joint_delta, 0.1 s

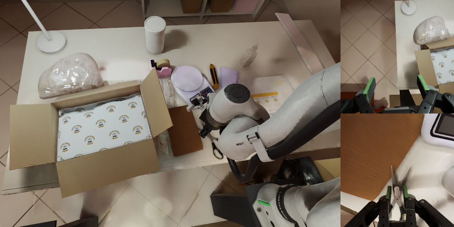R joints 19 10 11 -157 -8 168 1, 326 -272 24, 0 0 -100, 64 -77 0, 30. L joints 5 -62 6 -159 2 127 10, 352 542 412, 49 1 -87, 1 -100 0, 91. Camera 109 -14 809, 37 -13 -92, -16 -98 8

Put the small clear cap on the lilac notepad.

R500497500496500499499498 L500500500500500500500501
